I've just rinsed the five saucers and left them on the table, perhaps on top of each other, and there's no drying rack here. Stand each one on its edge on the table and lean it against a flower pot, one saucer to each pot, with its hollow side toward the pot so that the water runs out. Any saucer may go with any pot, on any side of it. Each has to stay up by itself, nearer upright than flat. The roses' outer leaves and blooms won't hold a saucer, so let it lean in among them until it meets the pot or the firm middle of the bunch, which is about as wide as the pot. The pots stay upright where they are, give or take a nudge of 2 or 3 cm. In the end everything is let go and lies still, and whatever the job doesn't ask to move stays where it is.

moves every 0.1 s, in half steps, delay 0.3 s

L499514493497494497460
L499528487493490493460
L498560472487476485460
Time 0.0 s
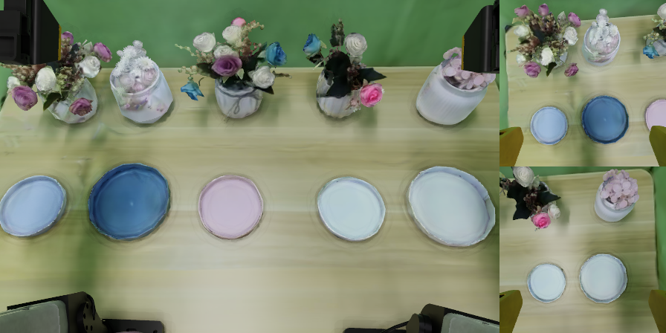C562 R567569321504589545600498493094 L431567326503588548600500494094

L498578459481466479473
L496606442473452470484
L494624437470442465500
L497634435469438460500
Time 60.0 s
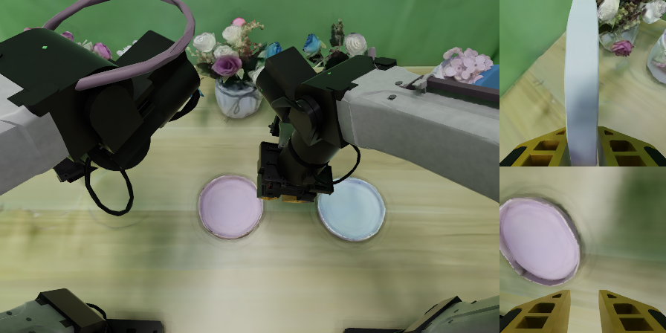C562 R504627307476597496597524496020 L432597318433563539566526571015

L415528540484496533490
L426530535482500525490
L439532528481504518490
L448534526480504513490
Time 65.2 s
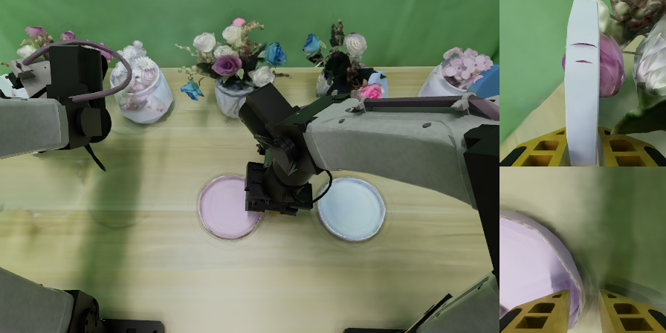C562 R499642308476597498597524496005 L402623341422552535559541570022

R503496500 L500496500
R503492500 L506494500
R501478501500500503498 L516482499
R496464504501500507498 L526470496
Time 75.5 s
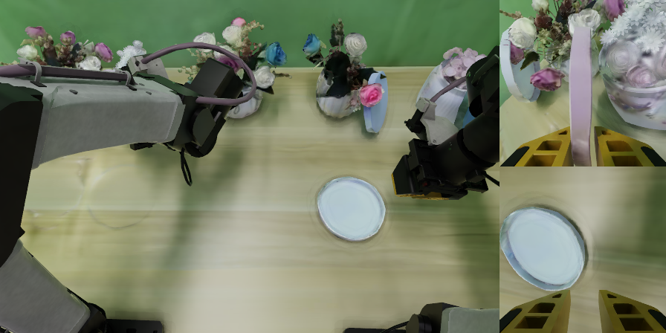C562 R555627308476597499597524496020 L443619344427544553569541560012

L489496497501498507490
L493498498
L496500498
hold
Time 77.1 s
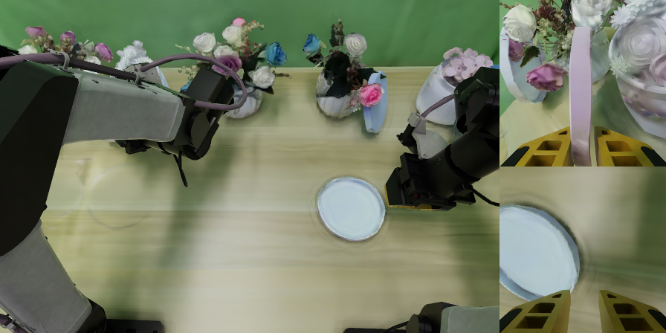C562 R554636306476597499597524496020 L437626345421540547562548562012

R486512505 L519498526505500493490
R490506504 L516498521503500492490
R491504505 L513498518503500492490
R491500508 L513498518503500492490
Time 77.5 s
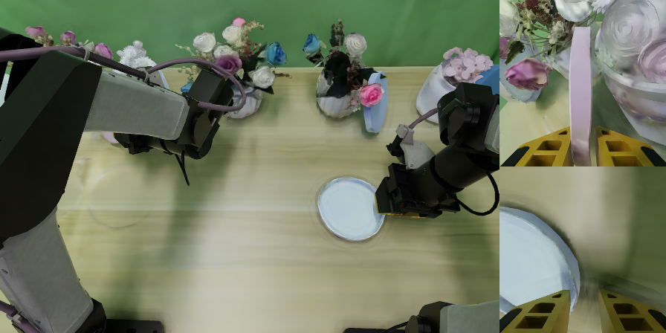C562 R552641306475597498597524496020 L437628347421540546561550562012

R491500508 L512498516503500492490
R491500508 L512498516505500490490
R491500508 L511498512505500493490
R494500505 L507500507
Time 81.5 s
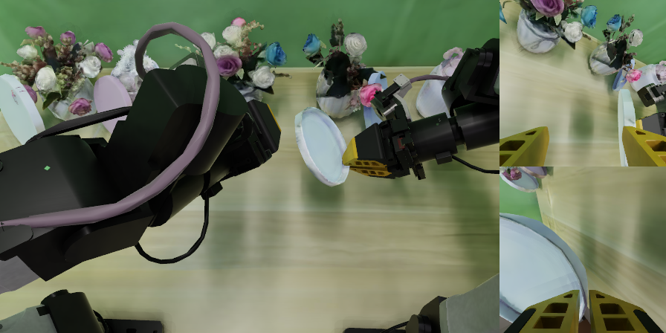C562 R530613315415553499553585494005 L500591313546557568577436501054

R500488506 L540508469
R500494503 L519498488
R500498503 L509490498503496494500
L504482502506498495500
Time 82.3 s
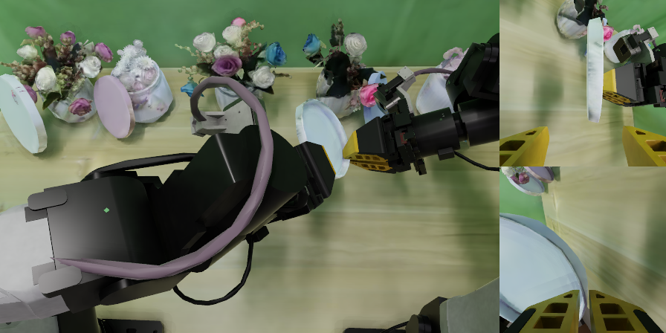C562 R529610317414551501551586496005 L511594303555557561572431499054

L503486500
L501488501
L500492500
L500494500
L500496500
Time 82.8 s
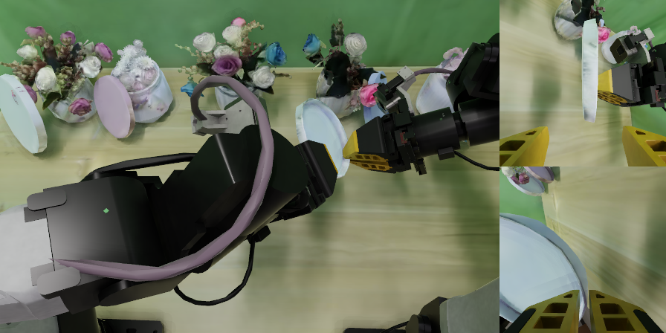C562 R529610317414551502551586496005 L512593303556556561572430498054

hold
hold
hold
L504504504500500503500
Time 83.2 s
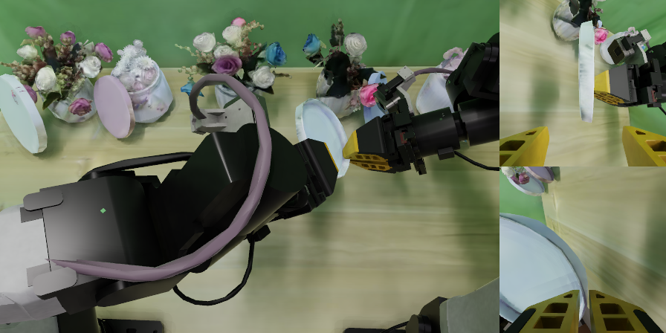C562 R529610317414551501551586496005 L512592303556556561571430498054

L509508510
L517520522501500507500
L524534532498498513500
L524544535498498515500
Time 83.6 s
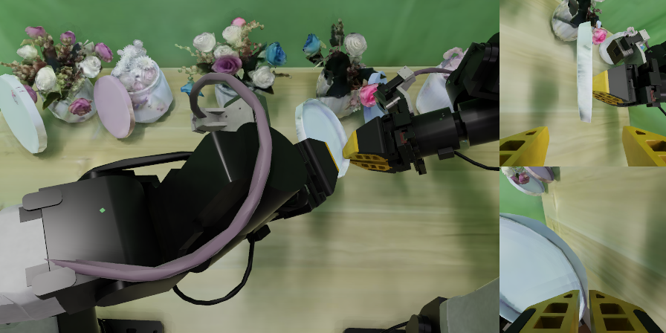C562 R529610317414551501551586496005 L513591304557554561571429497054

L524542538497498511500
L516534529498500507500
L510528520497500506500
L505522509496502504500
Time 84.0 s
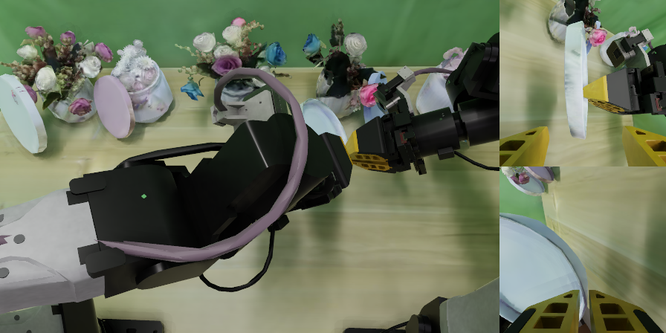C562 R529610317414551501551586496005 L517595308554556562574433497054

L503520506496502504500
L501516504
L500516503494500503500
L498518504494500503500
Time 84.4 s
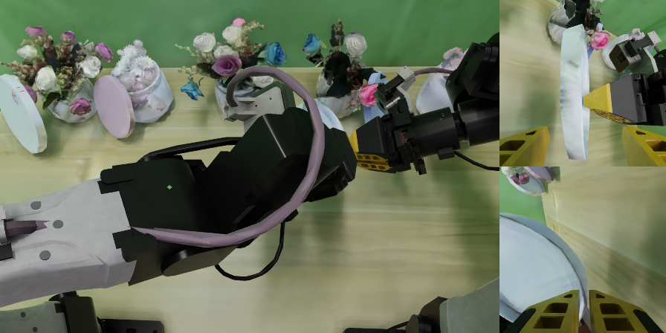C562 R529610317414551501551586496005 L519596310554556563574433496054

L498518504494500503500
L500516503
L500510500
L500506500
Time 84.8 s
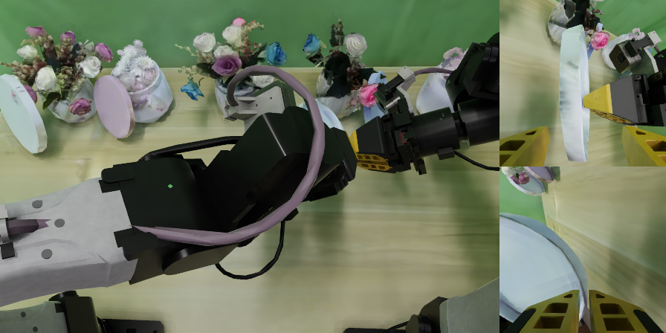C562 R529610317414551501551586496005 L519597311553557562575434497054

hold
hold
hold
L499502499500500500460
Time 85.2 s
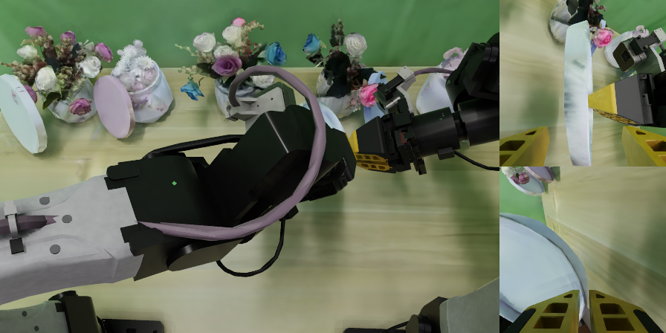C562 R529610317414551501551586496005 L519598311553558561575434497054

L500502500500500500460
L499502499500500500466
L500500500500500500485
L500502497503502503488
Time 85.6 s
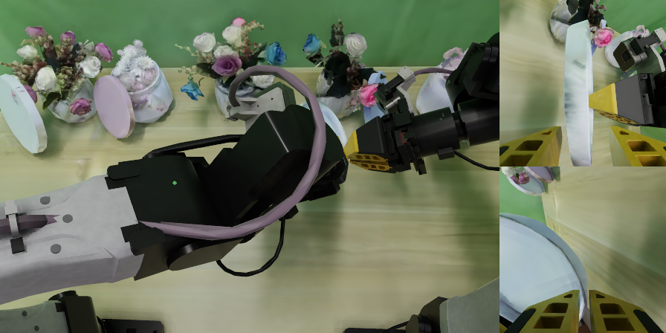C562 R529610317414552502551586496005 L519598311553558561575434497015

R500502497 L500502497503504503488
R500502497 L500502497501504504488
R500502497
hold
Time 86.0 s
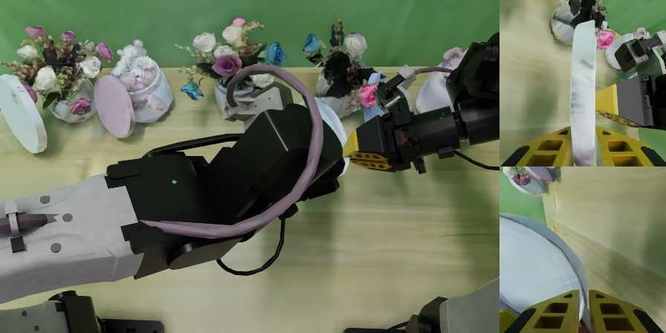C562 R529610317414551502551586496005 L519598311553558562574433499012

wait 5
R500502497
R502502496
R502504496
R502504496
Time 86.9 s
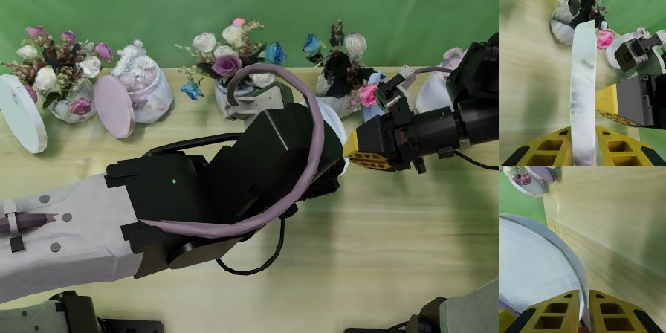C562 R529610317414551502551586496005 L519598311553558562575434498012

R502504496
R500504497
R500504497
R502502496
R500502497
R500502497
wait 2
R501502499500500500515
R501500499500500500515
R511492501501500501511
R520480504504502504500 L501494504498492491490
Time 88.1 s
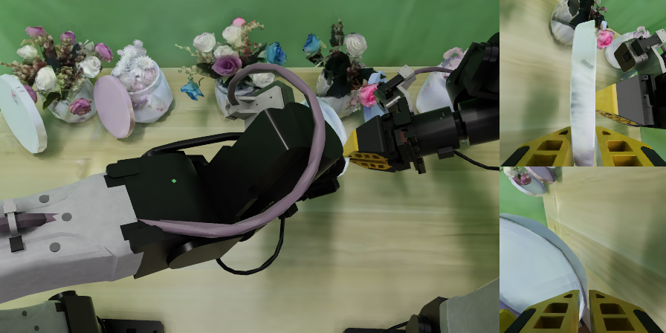C562 R529611316415552501552585496009 L519598311553559561576435496012

R535472509513506496500 L500496506498490491490
R550466519526510487500 L497496506497490494490
R553460522538516471500 L481504512502486509490
R551456521547520457500 L468508518506480522490
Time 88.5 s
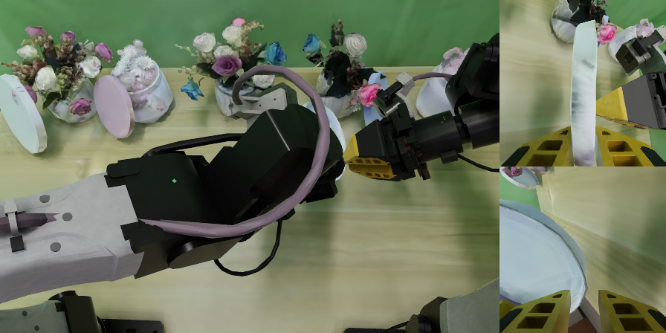C562 R531611313416554498554584493019 L518599310553560560578437494012

R548462513548528446500 L449510530514472542490
R543476499542536442500 L439502540523468555490
R541486495537540439500 L429496546531466564490
R540490493534542439500 L421496550536464572490
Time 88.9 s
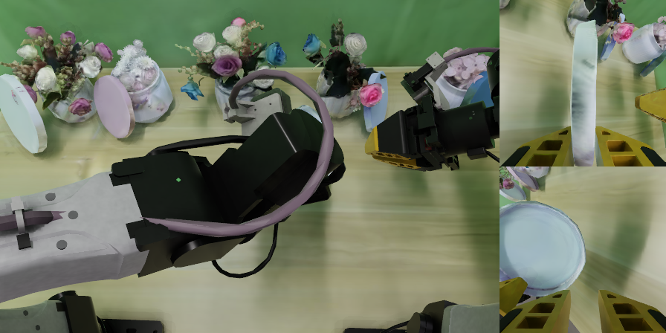C562 R539604316431569522572568512019 L513604311540568562586450499012

R541492495534542439500 L418496553540464577490
R547494495537544439500 L418492553542464578490
R558490496532542446500 L417490551543464577490
R568484495526540452500 L420486552545466573490
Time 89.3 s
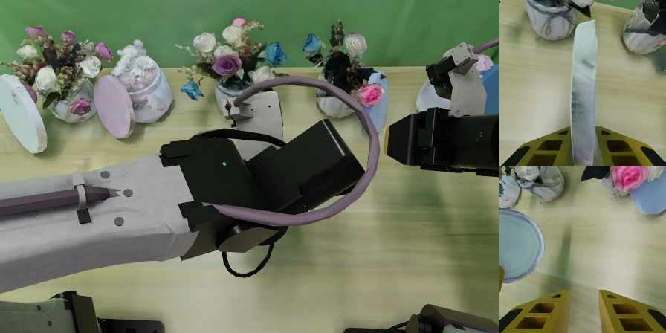C562 R543600315465577554593534513019 L501610316500570571599490509012

R572476496519532464500 L428486558544470557490
R570472496512522475500 L433486563543474544490
R557476497505514485500 L443488571537482529490
R544476498502504490500 L451496574532488520490
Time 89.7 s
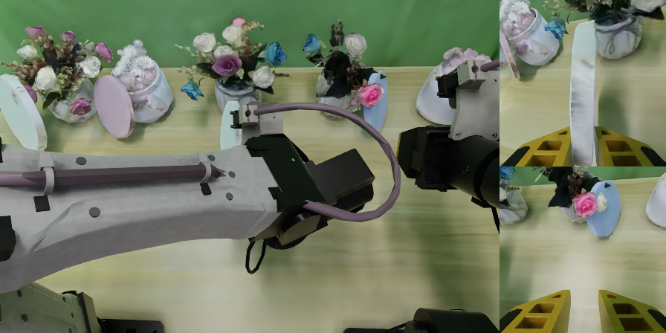C562 R551596313495569572600506501019 L487615321461553576591536522012

R522476504 L454504574520496517490
R508470509507496499500 L447518567506498524490
R497470511507494502500 L449522554497500530490
R497472511506494503500 L454520542494500529490
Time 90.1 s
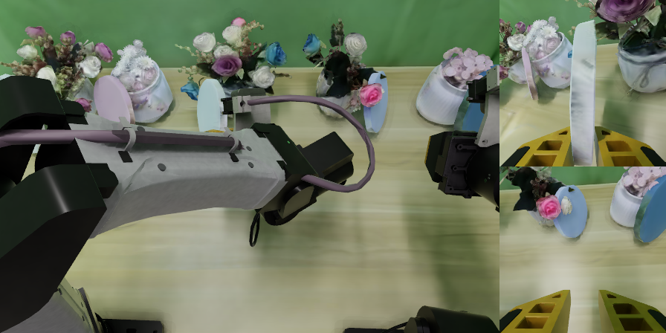C562 R559596311506569572600499493019 L482615333453540579587534535012

R497472511506496503500 L462520524493500528490
R498472513506496503500 L468516510493500522490
R498480510506496503500 L474512502496498517490
R498492507 L479508498498498513490
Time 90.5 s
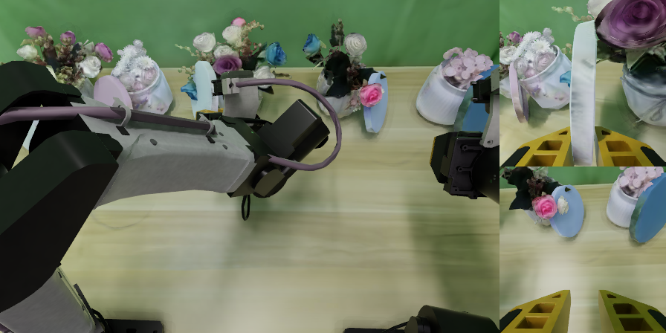C562 R560594311506569572600498494019 L478618344452535580586537535012

R498496504 L479508495500496508490
R498496504 L480508493500494506490
R500496503 L480508493501494504490
R501496501 L482506495503494503490
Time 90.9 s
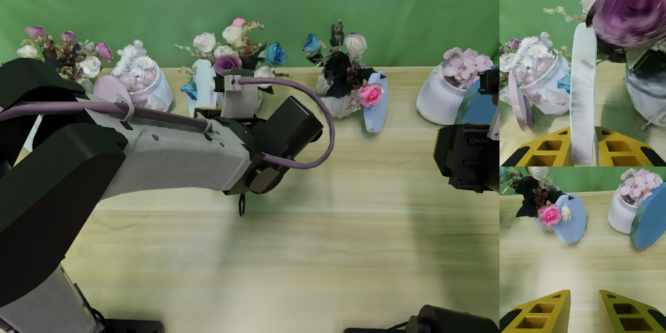C562 R559593312504568573600500495019 L477619345452535580585542533012

L483504496504494502490
L487502498504496502490
L493498498
hold
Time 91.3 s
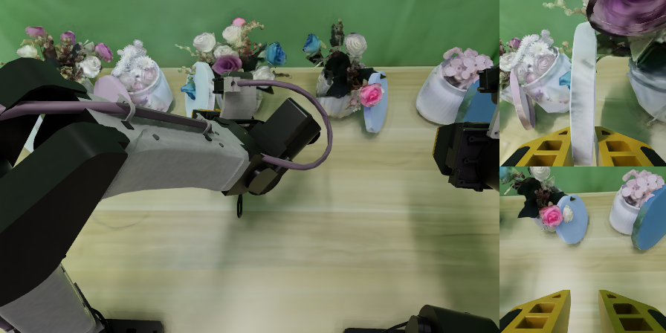C562 R559592312503568574600500496019 L475620344450535579583545533012

hold
hold
hold
hold
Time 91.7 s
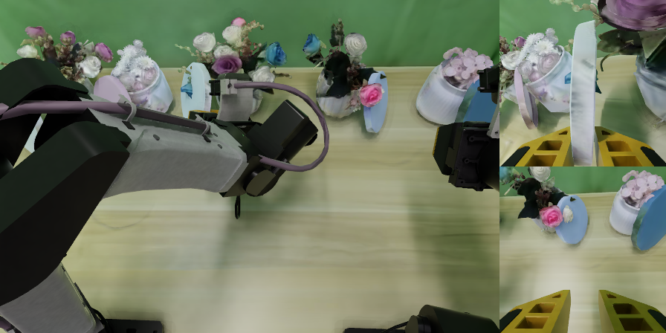C562 R559592312503567574600500496019 L474620344449533579583544535012

L501506504
L500510508
L496522520499502499490
L495532527
L497540530491506505490
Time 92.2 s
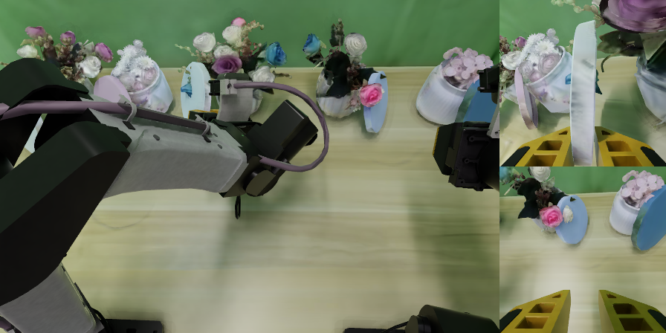C562 R559592312503567574600500496019 L475620345449533580583542536012

L504544529488508505490
L509540522487508506490
L513532515488508505490
L516520512491508502490
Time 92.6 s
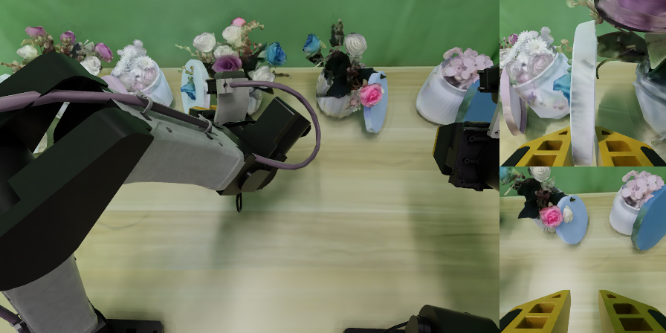C562 R559592312503567574600500496019 L474623349449531580584539538012

L519510512494506500490
L516504512496506498490
L516502512497504497490
L516498512497504497490
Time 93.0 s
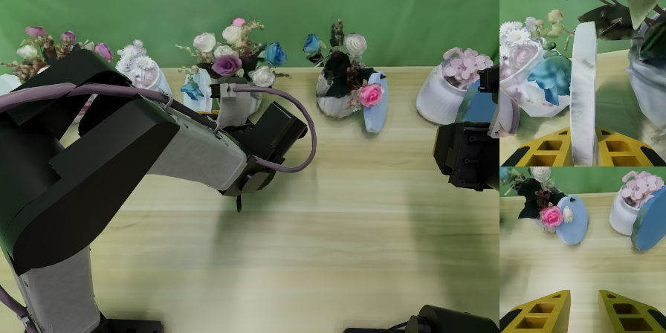C562 R559592312503567574600500496019 L474628350449533580583543536012

L516498512499504496490
L516496512499504496490
L516496512499504496490
L516494512499504496490
L512496508
L507498505
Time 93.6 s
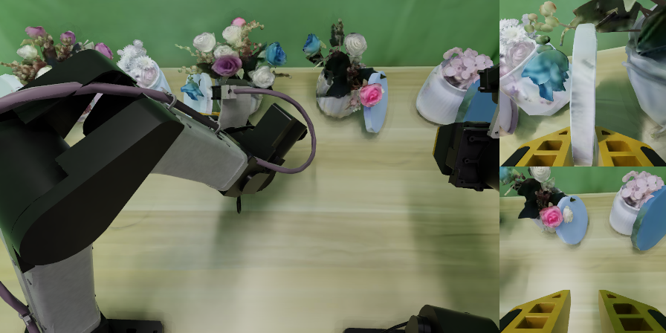C562 R559592312503567574600500496019 L474629351449533580583544535012

hold
hold
hold
hold
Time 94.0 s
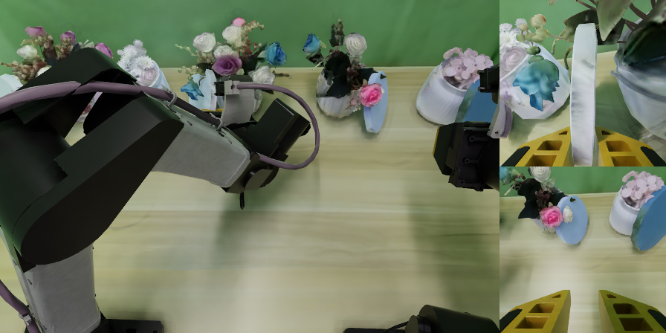C562 R559592312503567574600500496019 L476629352451534580584543533012

L500500500500500500529
L500500500500500500529
L500500500500500500520
L503502500
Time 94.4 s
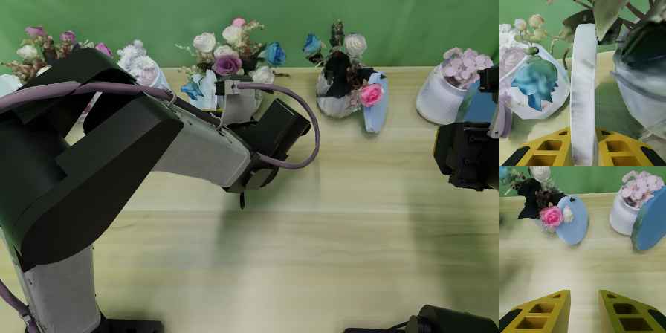C562 R559592312503567574600500496019 L476629352451535580584543533019

L504498499
L507496496
L518484487
L526474481
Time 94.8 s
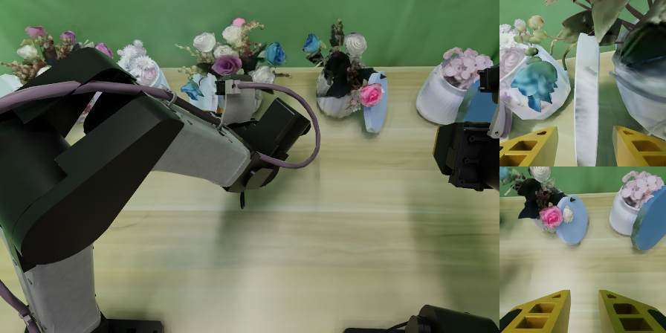C562 R559592312503567574600500496019 L476629352451535580584544533040

L540452469508500490500
L547430463512500486500
L528410453512504475500
L508394452514506462500
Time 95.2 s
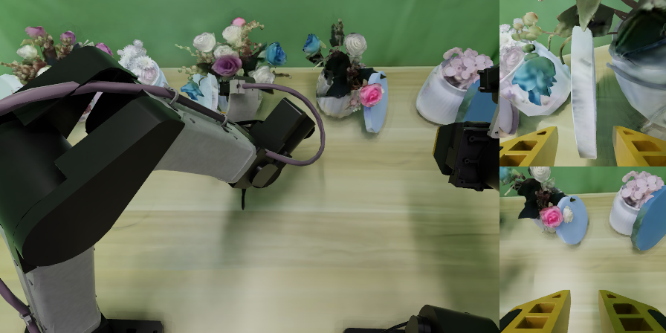C562 R559592312503567574600500496019 L477629350449537578581550529040

L460396442504514453500
L421420426488522451500
L398440417475534452500
L386448423470540452500
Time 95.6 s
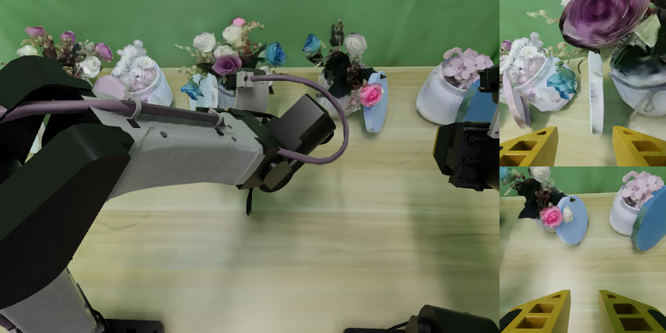C562 R559592312503567574600500496019 L479613342457541581588539527040

L396462422468544456500
L416472425469548460500
L444486435474546472500
L463486445480544478500
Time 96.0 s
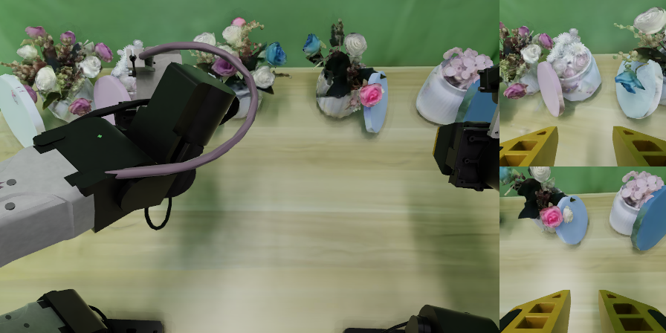C562 R559592312503567574600500496019 L456598330478557579598514517040

L489480461491538484500
L498468474501532489500
L512472486506528492500
L515478492506520495500
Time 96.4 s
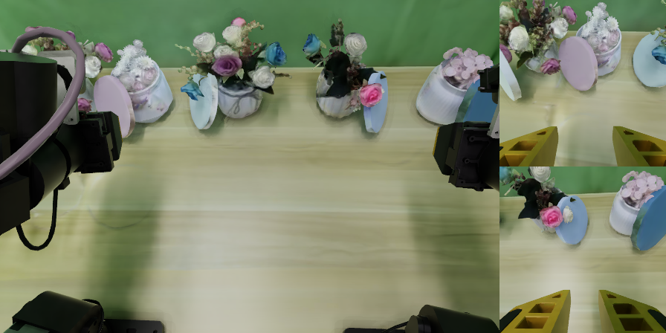C562 R559592312503567574600500496019 L440595319492569572600504508040

L517484498506516495500
L514486498504510496500
L510486499504508496500
L510486499506506497500
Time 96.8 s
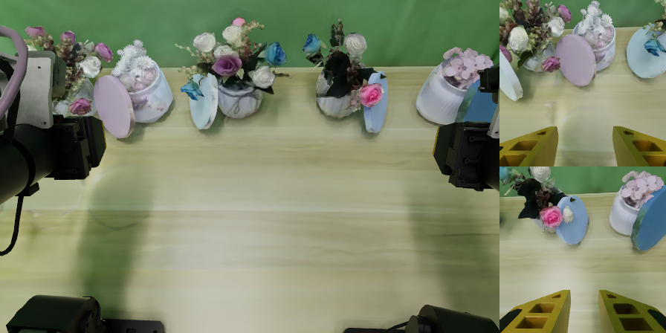C562 R559592312503567574600500496019 L440593318500569573600501499040

L510488499506506497500
L507490499504504496500
L506492500
L503496500
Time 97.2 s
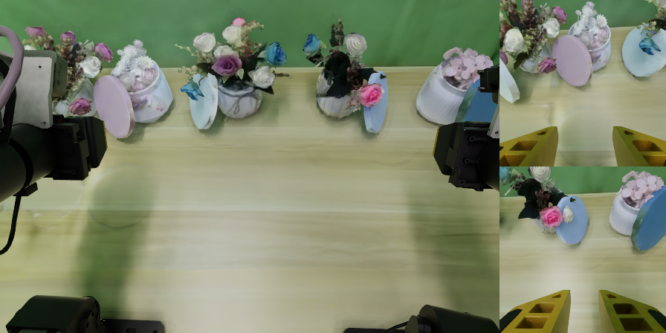C562 R559592312503567574600500496019 L441592317502568573600501497040

hold
hold
hold
hold
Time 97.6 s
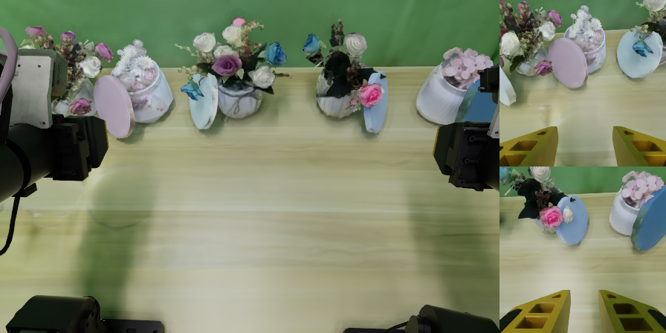C562 R559592312503567574600500496019 L442591317504567574600499495040

hold
hold
hold
hold
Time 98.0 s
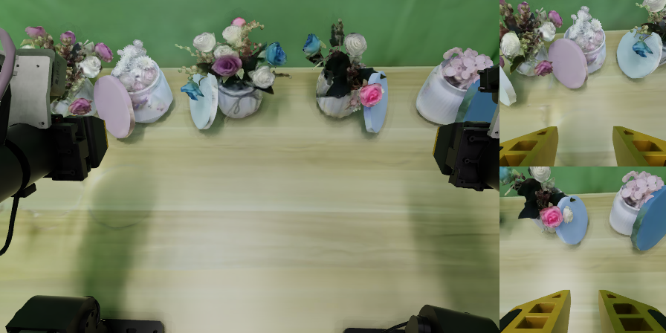C562 R559592312503567574600500496019 L442591317504567574600499496040

hold
hold
hold
hold
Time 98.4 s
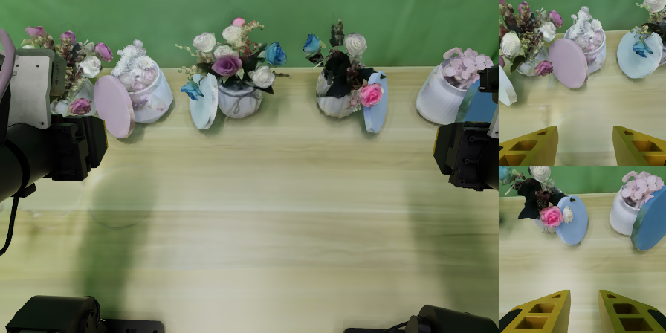C562 R559592312503567574600500496019 L442591317504567574600499496040

hold
hold
hold
hold
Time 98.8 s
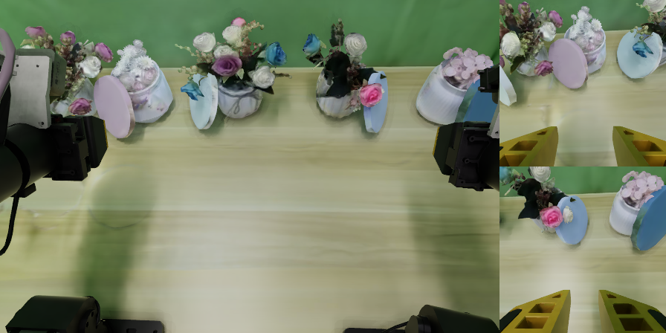C562 R559592312503567574600500496019 L442591317504567574600499496040

done
